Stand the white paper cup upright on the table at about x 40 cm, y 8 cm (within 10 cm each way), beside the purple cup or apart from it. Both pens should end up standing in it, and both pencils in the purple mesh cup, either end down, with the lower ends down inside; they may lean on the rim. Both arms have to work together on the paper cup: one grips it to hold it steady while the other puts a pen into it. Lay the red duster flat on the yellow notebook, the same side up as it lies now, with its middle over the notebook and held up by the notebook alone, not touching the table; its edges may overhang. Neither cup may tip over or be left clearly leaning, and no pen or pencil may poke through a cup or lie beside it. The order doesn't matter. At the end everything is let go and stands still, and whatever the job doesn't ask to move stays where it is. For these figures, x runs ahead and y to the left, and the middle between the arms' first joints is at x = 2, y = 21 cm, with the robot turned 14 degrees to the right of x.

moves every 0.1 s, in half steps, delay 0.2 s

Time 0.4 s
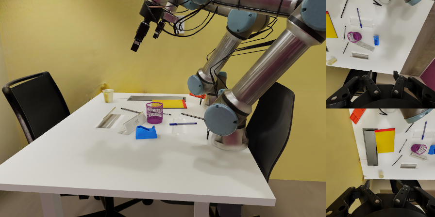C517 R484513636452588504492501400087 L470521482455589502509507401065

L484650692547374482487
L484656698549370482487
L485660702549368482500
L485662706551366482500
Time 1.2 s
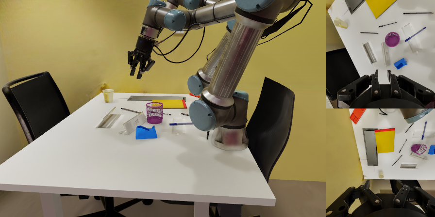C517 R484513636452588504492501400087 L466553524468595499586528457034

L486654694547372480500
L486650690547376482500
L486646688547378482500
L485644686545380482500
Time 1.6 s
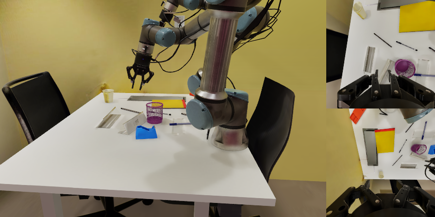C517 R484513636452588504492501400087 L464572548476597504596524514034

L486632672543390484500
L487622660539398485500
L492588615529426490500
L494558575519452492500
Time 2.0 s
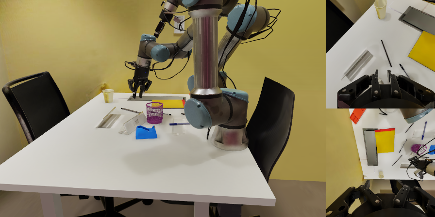C517 R484513636452588504492501400087 L462589570479597511578510562034

L497532540510474495500
L498516520506486498500
L499508510502494500500
L500504506
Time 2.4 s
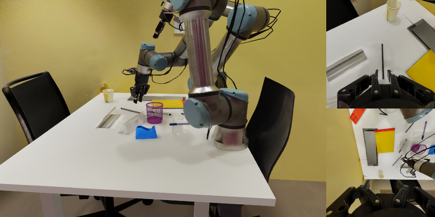C517 R484513636452588504492501400087 L461597580479597515561501579034

L500502504
hold
hold
L498536498
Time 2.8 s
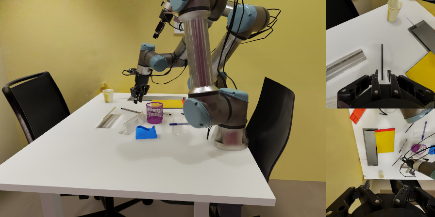C517 R484513636452588504492501400087 L461598581479597515559500580034

L498572496
L498594494
L498604494
L498580494
L500556496
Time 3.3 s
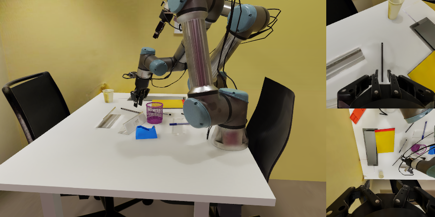C517 R484513636452588504492501400087 L461604581479596515559500581034

L500532496
L500516498
L500508498500502498466
L500504498500502498466
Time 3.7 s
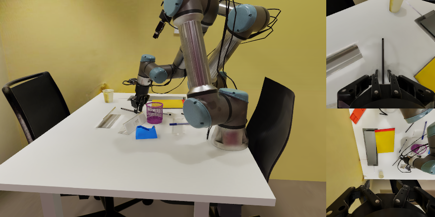C517 R484513636452588504492501400087 L461612581479596515559500581034

L500502498500500498466
hold
L500500498500500500480
L500500498500500500493
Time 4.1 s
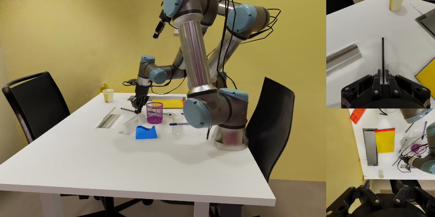C517 R484513636452588504492501400087 L461613581479597515560500580013

L500500498500500500493
L500500498500500500493
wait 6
L500494500
L500486500
L500454500
L500422502
L498416504
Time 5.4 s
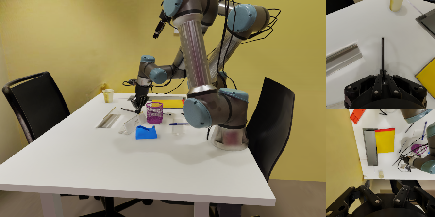C517 R484513636452588504492501400087 L461612580479597515559500580007

L498420502
L498444502
L500464502
L500478502
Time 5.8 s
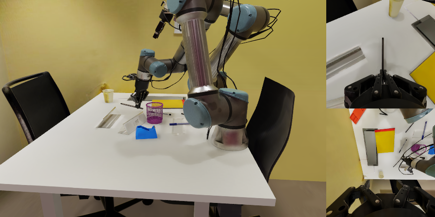C517 R484513636452588504492501400087 L461604580479597515559500580007

L500488504
L498492504
L498494504
L498496504
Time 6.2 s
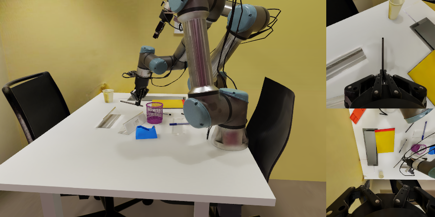C517 R484513636452588504492501400087 L461601580479597515559500580007

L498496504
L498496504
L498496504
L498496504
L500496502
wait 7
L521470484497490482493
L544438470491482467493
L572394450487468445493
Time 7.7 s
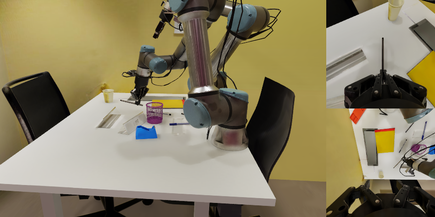C517 R484513636452588504492501400087 L461600581479597515559500580007

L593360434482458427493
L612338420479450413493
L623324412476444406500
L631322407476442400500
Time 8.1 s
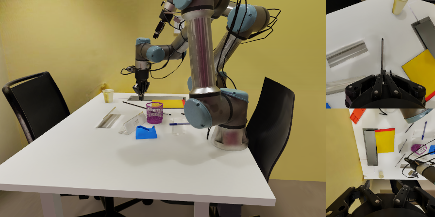C517 R484513636452588504492501400087 L468590576498600509550493586001

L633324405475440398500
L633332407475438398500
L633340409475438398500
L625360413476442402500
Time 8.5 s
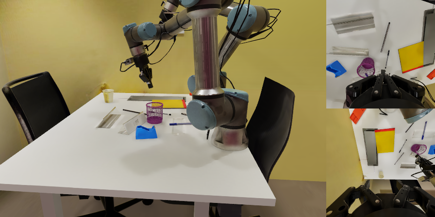C517 R484513636452588504492501400087 L484570565536593503524487596000

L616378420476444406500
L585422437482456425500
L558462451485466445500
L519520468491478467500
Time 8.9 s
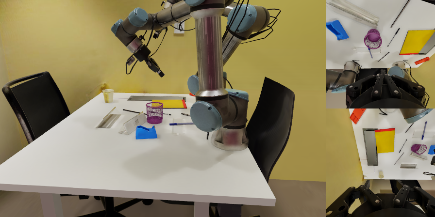C517 R484513636452588504492501400087 L499553554570571507496493600000

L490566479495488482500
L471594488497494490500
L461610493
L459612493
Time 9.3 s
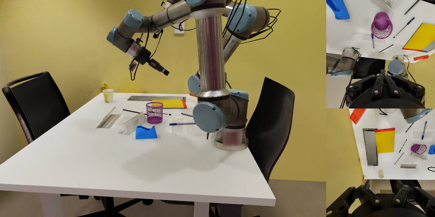C517 R484513636452588504492501400087 L503553549580558513484500599000

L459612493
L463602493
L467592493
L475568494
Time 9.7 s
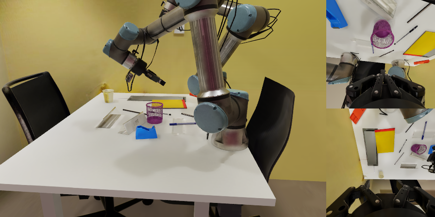C517 R484513636452588504492501400087 L499566548581557513484500599000

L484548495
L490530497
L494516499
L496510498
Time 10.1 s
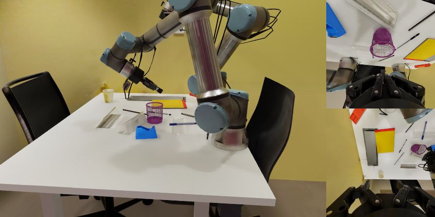C517 R484513636452588504492501400087 L496574548581557513484500599000

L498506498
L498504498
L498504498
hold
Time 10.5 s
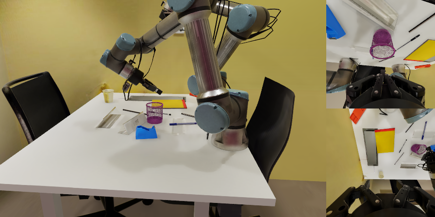C517 R484513636452588504492501400087 L495576548581557513484500599000

hold
L480478500500500502500
L460454499
L441454511504510522500
L430462524507520540500
L429504544513532563500
L433540564517542583500
L432568580520550597534
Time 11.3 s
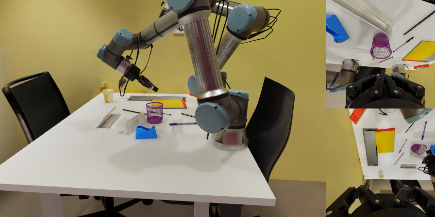C517 R484513636452588504492501400087 L489572548577563511487498599000

L433586590521554605534
L432590594521554609534
L432590596523554608533
L432586596523552606519
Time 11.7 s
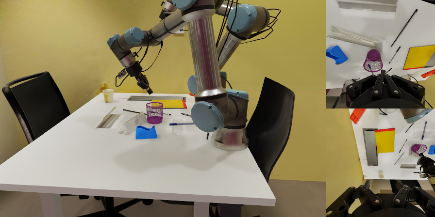C517 R484513636452588504492501400087 L481579556550586504510490599007

L434582594523552604500
L439574587520548597500
L444566579519544589500
L461544557513532563500
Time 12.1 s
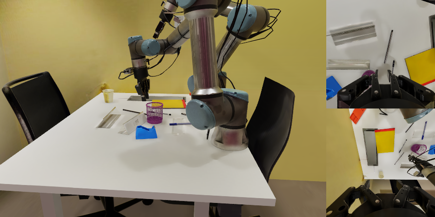C517 R484513636452588504492501400087 L473591568509599506536492593034

L477528536509520541500
L490514519504510522500
L495506508503506512500
L498502504
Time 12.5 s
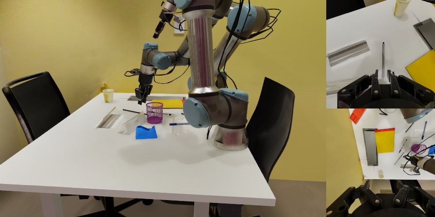C517 R484513636452588504492501400087 L467597575481597513551499586034

hold
hold
L500536502
L500570502
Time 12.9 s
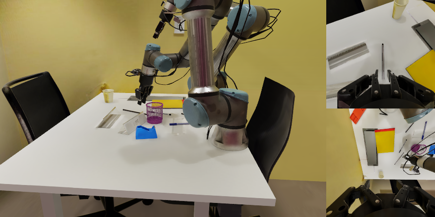C517 R484513636452588504492501400087 L467598576478597514552500585034

L498592502
L498602500
L500580500
L500556498
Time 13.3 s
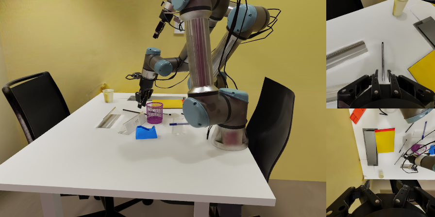C517 R484513636452588504492501400087 L467604576477596514553500585034

L500532498
L500516500
L500508500500498498466
L500504500500498498466
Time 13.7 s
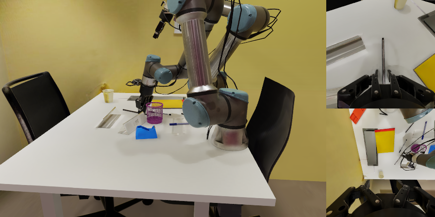C517 R484513636452588504492501400087 L467612576477596514553500585034

L500502500500498498466
hold
L500500500500500500481
L500500500500500500493
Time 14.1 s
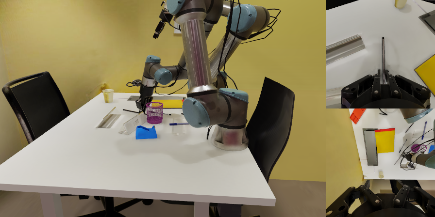C517 R484513636452588504492501400087 L467613576478596514553500585013

L500500500500500500493
L500500500500500500493
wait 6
L500494500
L500486500
L500454500
L500422500
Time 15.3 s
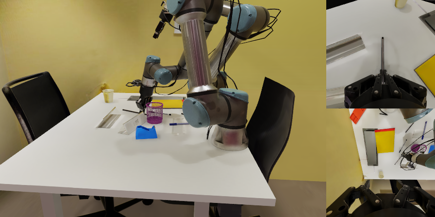C517 R484513636452588504492501400087 L467613576478597514552500585007

L498416502
L498422500
L500444500
L500464500
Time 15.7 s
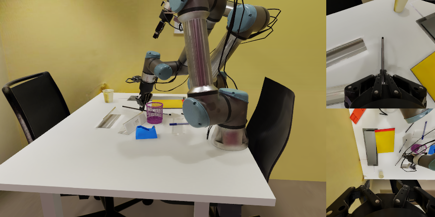C517 R484513636452588504492501400087 L467606576478597514552500585007

L500478500
L500488502
L500492502
L500494502
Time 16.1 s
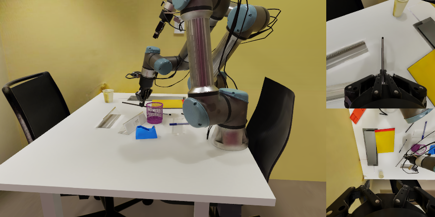C517 R484513636452588504492501400087 L467601576478597514552500585007

L500496502
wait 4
L521460486496490480493
L544424470493480460493
L572374448487466435493
L597338430483456413493
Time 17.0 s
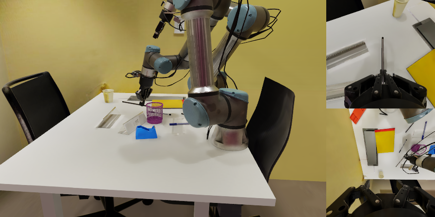C517 R484513636452588504492501400087 L468599576480597513552499586007

L614314418480448399493
L625302411477444390493
L631304409476440386493
L633308409476440384493
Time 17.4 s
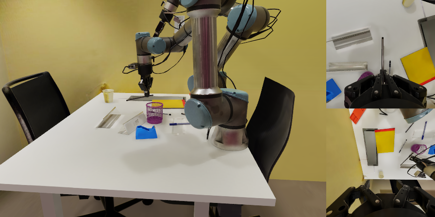C517 R484513636452588504492501400087 L478583569510599506536491593007

L627326411478440385493
L621342416479440389493
L599384430482448403493
L579420441483456419493
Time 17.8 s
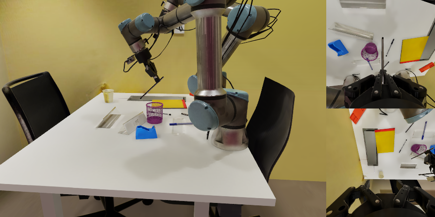C517 R484513636452588504492501400087 L494561557554584504507490599007

L539484459490472447493
L506538473493484468493
L481580484497492484493
L465608491499496492493
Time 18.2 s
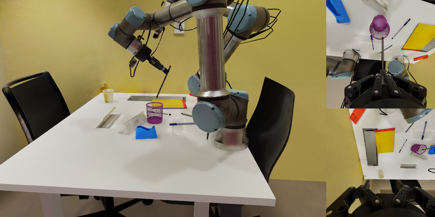C517 R484513636452588504492501400087 L504550550578561512486498599007

L459618493
L457622494
L461612491
L465604491
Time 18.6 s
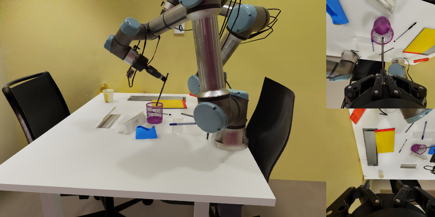C517 R484513636452588504492501400087 L500561549581558513484500599007

L473578492
L484554495
L490532497
L496518496
